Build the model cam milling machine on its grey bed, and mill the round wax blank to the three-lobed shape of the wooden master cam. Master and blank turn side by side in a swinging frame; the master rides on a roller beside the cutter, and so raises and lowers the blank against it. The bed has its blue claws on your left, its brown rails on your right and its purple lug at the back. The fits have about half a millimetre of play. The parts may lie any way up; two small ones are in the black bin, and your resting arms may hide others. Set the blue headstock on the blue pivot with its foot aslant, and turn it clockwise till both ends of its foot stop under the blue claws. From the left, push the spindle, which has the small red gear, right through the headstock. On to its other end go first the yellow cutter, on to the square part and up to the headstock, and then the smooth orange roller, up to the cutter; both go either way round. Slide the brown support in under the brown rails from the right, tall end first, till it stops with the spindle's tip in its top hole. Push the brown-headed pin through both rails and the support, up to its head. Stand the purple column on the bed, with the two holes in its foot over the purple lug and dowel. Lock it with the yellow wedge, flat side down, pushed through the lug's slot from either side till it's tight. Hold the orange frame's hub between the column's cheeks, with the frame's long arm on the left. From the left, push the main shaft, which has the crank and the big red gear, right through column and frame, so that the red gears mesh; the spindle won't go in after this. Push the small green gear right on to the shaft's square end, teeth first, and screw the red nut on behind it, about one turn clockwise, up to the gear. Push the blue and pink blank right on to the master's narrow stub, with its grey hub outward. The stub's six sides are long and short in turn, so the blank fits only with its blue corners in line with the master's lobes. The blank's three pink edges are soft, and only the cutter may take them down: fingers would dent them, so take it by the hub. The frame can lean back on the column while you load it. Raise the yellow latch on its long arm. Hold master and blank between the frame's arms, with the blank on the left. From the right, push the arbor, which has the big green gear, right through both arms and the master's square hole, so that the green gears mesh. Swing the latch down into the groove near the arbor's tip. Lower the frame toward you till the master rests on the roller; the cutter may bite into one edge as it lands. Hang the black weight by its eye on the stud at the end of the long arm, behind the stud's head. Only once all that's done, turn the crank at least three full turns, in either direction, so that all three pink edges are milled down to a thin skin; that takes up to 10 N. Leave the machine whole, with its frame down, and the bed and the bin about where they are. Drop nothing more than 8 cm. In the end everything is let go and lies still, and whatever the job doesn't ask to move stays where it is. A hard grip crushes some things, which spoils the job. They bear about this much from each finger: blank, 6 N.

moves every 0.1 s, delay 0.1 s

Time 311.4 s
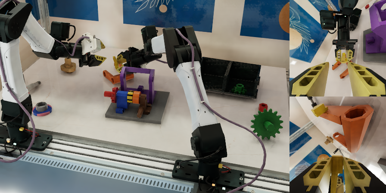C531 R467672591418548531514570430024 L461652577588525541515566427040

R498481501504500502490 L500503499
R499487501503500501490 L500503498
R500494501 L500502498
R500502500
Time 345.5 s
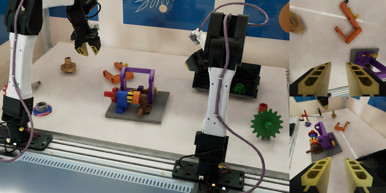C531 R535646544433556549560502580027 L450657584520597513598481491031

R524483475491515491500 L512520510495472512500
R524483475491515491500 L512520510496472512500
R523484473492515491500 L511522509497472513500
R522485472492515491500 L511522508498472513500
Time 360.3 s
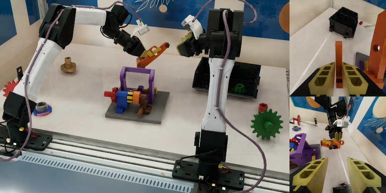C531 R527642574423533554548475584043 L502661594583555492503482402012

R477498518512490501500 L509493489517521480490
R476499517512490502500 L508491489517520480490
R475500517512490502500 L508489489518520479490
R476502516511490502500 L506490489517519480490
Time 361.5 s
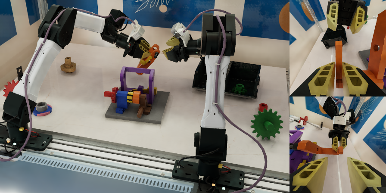C531 R515648581412521543534464587043 L505657590592533481472523407012

R487497506501499500500 L500494492507510489490
R488497505499501500500 L500492493508509490490
R491496505 L499494493505508492490
R493496506 L499496493502507493490
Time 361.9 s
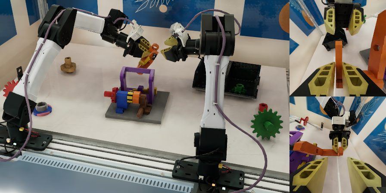C531 R513648581411520542533463587043 L505656590593531479469532410012

R494497506 L500496493500506494490
R494497506 L500496493499506494490
R494497506 L500496493499505494490
R494497506 L500496493499505495490
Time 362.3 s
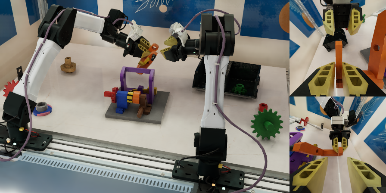C531 R513648581411520542533464587043 L504656590593529478469534411012

R495497506 L500498494499505496490
R498497506 L499500495498503497490
R500498505 L499501496498502498490
R501500503 L500503498
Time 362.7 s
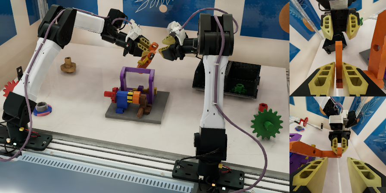C531 R511646583412520543534463587043 L504655589593525475467536413012

L500503499
L500503500
L500503500
L500503500
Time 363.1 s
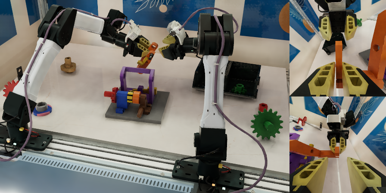C531 R512647583412520543534463586043 L504654588593525474466536413012

L500503500
L500503500
L500503500
L500502501
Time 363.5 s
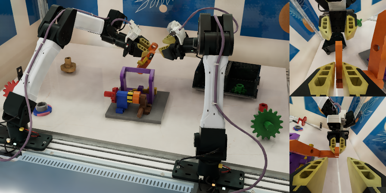C531 R512647583412520543534463586043 L504655588593525474467535412012

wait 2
R497502500
R494503501
R495503502
R497504502
R500503502
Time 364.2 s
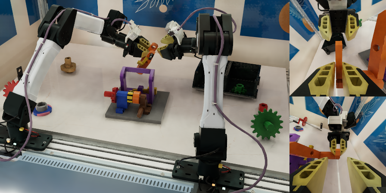C531 R510647583412520542533463587043 L504655588593525474467534412012

R501502502
R500502502
R500502502
R499502502
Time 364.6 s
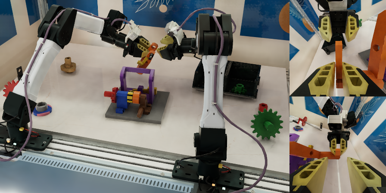C531 R510647583412520543533463587043 L504655588593525474467534412012

R499502502
R499501502
R499501502
R497501502
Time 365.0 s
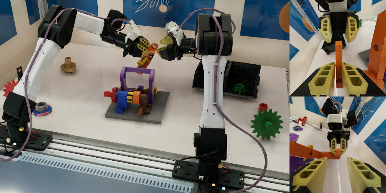C531 R509647583412520543534463587043 L504655588593525474467534412012

R496501503
R494502504
R494502505
R494502505
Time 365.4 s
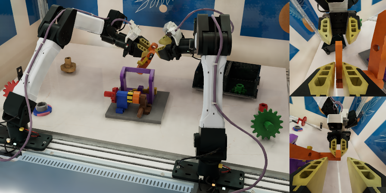C531 R507648584412520542533463587043 L504655588593525474467534412012

R494502505
R494501506
R494501506
R494501506
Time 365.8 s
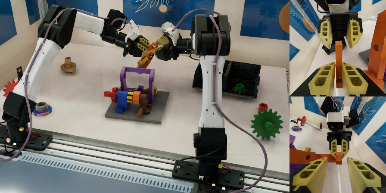C531 R505648585412520542533463587043 L504655589593525475467535412012

R494502506
R495502505
R496501505
R496501504
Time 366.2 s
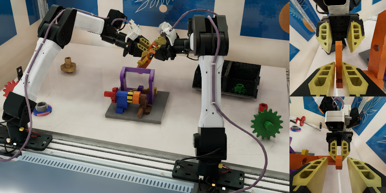C531 R503649586412521542533464587043 L504655589593525475467535412012

R497500504
R498501503
R499501503
R500500503
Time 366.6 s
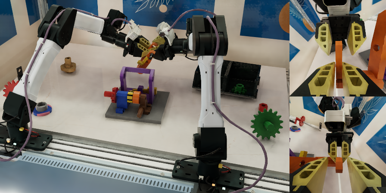C531 R502649587412521542533463587043 L504655589593525475467535412012

R501500502
R500500502
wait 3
R500500500500500500460
R500499499500500500460
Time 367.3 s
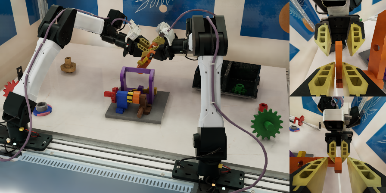C531 R502649587412521543534463587021 L504655588593525474467534412012

R500499499500500500479
R500500497500499500489
R500500497500499500489
R500500497500499500489
R500500497
R500500497
R500500498
R500500498
R500500498
R500500498
R500500498
R500500498
R500500498
R500500498
R500500498
R500500498
R500500498
R500500498
R500500498
R500500498
R500500498
hold
R500500498
hold
R499500498
R499500498 L500500500500500500522
R499500498 L500500500500500500522
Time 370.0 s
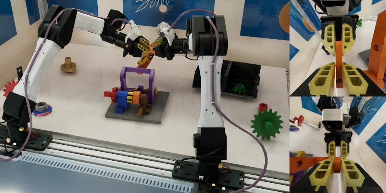C531 R502649587412521543534463587012 L504655588593525474466534412015

L500500500500500500517
R501496503
R501494504
R501494504
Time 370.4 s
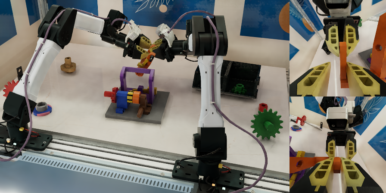C531 R502651586411521541532464588012 L504655588593525474467534412032

R501495504
R501495504
R501495504
R501495504
R501495504
R501496504
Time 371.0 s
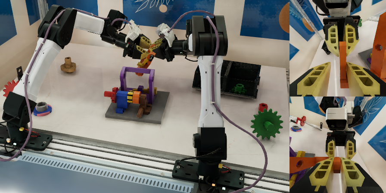C531 R502650586411521541533465588012 L504655588593525474467534412032

R501496503
R501497503
R501497502
R501497502
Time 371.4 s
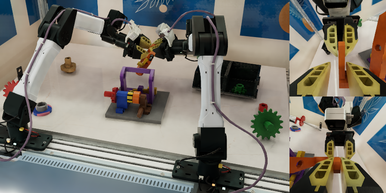C531 R502650587412521542533464587012 L504655588593525474467534412032

R500497501
R500497501
R500497501
R500497501
R500498500
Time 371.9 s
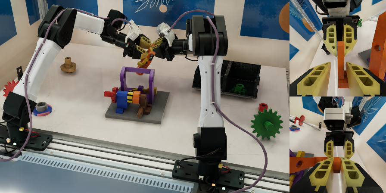C531 R502650587412521543534464587012 L504655588593525474467534412032

hold
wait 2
L490488501502500500510
L481477501503500499510
L474468501504500499505
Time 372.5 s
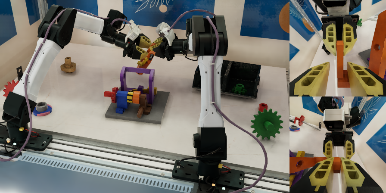C531 R502650587412521543534463587012 L503655589593525475467535412041

L465469500501496503500
L459469497500494506500
L457470495499492508500
R510492498497504499490 L455474492496489511500
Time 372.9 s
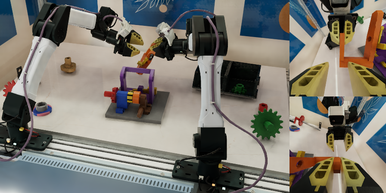C531 R502650587412521543534463587012 L493652593594529481471535411041

R520484497495509499490 L454480490492486514500
R520483495495509499490 L464485487492488512500
R525487494491512499490 L464484486493487513500
R528501492485514499490 L461484485493484513500
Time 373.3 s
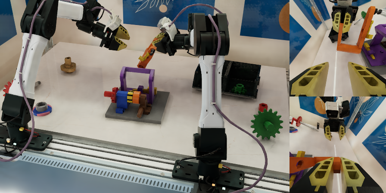C531 R505643587415521548538461584012 L481648595592538492480530407041

R522514492483511500490 L468486485493487511500
R525516491481513500490 L464485485493485511500
R529512490480515500490 L461486484493484511500
R525509490483513500490 L467491482493487510500
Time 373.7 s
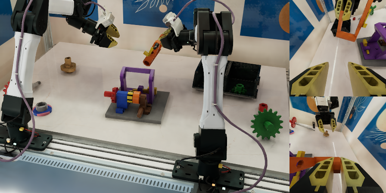C531 R512641586421527555548470583012 L470646594587549505491525403041

R527504488484514500490 L464489482493485510500
R529505486483515500490 L461490480493484511500
R524510486483513501490 L467493479493486509500
R527510484483515501490 L464492478493485509500
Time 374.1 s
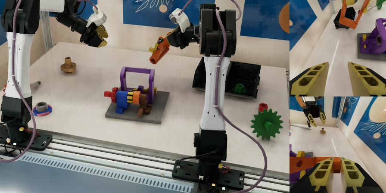C531 R519638585428532562557476579012 L460645592582556514502521402041

R528511482482516501490 L462494475493483510500
R524512483483514501490 L467497475493486509500
R526510482483514501490 L464496474494484509500
R528510479483516501490 L462498473494483509500
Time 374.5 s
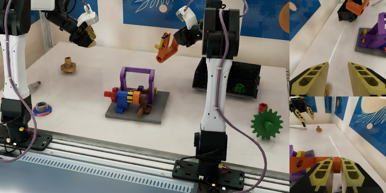C531 R526636581437539567567483573012 L450644589574563523514519403041

R524512480484514501490 L466500474494485508500
R526511477484515501490 L464499473494484509500
R526512475483515501490 L463501471494483509500
R523515477484514501490 L467503470493485508500
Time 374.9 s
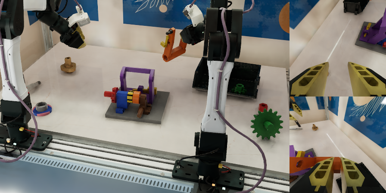C531 R533634577446546571576489565012 L440645585564570531527518405041

R525514474484515501490 L466504468494484508500
R525515471483516502490 L464505468494482509500
R522515473484514502490 L468507468494484508500
R524514471484515502490 L466506468494483508500
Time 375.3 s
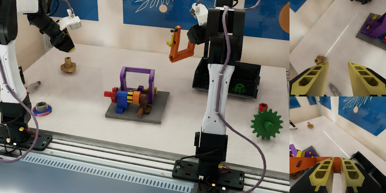C531 R541633570457554573585496553012 L428646578552577539541517411042

R524515468483516501490 L465508466494482508500
R521516470484514501490 L469509467494484507500
R521516466484515501490 L468510464494483508500
R522517464484516502490 L467511463495482509500
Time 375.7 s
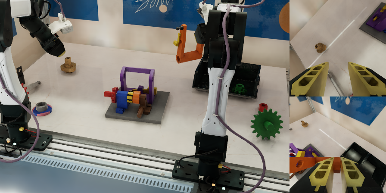C531 R547632564467561572591499542012 L419648572540581543553518417042

R519518466485515502490 L470512465494484508500
R520517464484516501490 L469512464495483508500
R520517462484516501490 L468514463495481508500
R518518464485514501490 L471515463495483507500
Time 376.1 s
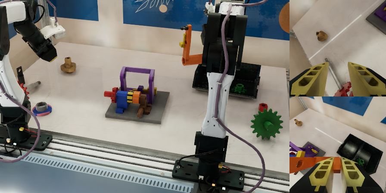C531 R552631556476566571595502531012 L411651566528584546562520425042

R519518460484516501490 L471515462495482508500
R518518458483517501490 L469516462495481509500
R516519461484515502490 L473517464495483508500
R516519458484516502490 L472517462495482508500
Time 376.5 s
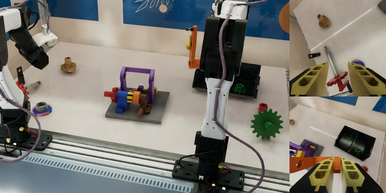C531 R558631547486572568599503517012 L403654557515587547572523435042

R516520454483517501490 L471519460495481509500
R513520458484515501490 L474518463495483508500
R513519454484516501490 L474519461496482508500
R512519454484516501490 L474520462496482508500
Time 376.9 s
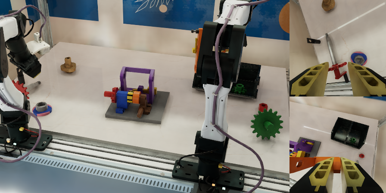C531 R562631536496578563600503503012 L395659549501588547580527446042

R512520456484515501490 L476520463496483508500
R509518459485514501490 L478518467497484507500
R508518464486512501490 L481516473497486507500
R507518468487511502490 L483515475498487506500
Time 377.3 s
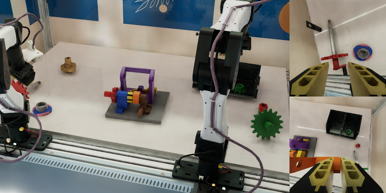C531 R565631525505582556599501489012 L389663541488589545585532459042

R506518471488510502490 L486513478498489505500
R505517475489508502490 L488511480499490504500
R503517479490507502490 L491510483499492504500
R503515481491506501490 L492510487499493503500
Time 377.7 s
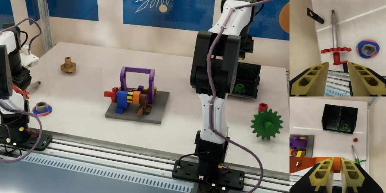C531 R567631520509585553598501482012 L385665538482588544587535465042

R503513482492506501490 L492510491500494503500
R503511482492507501490 L491510495501494503500
R504511482492507501490 L491510498503494503500
R504512485492506502490 L492506499504495503500
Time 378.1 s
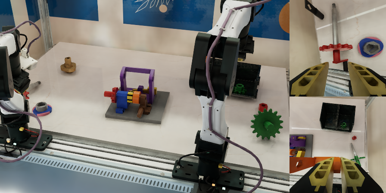C531 R567631518511585551598500479012 L384667537480589542588535467042

R503512488493504502490 L494503500504496502500
R502511490494503501490 L495502499503496502500
R502511491494503501490 L496502498503497502500
R502511491494503501490 L497502498503497502500
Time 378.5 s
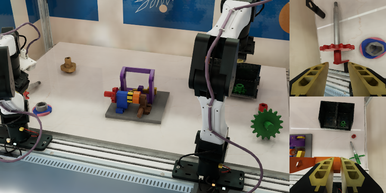C531 R567631517511586550597500478012 L383668538479588542588536469042

R502511492494503501490 L497502498502497502500
R502511493494502501490 L497502498502498502500
R501510495495501501490 L498500499
R501508497497501501490
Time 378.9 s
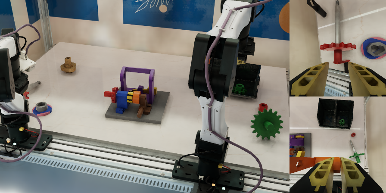C531 R567632515512587548597500476012 L383669537477587543588538471042

R500506499
R500503500
hold
hold
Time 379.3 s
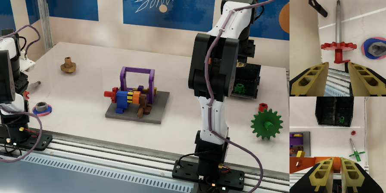C531 R567633514512588546597500475012 L382669537476587544588539472042

hold
L500504502
L499506503
L498508505
L498508507
L497509508
